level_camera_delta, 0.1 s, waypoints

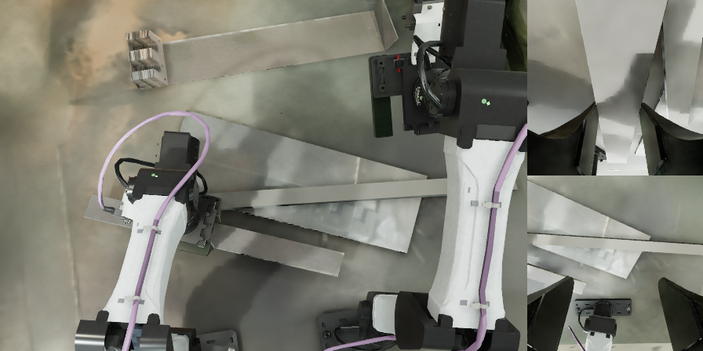R 205 728 290, -6 89 45, 99 0 12, 87. L -93 967 168, 1 100 -2, 23 2 97, 42. Camera 1027, 0 96 27, 100 0 0

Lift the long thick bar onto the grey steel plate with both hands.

L460490460508505496458
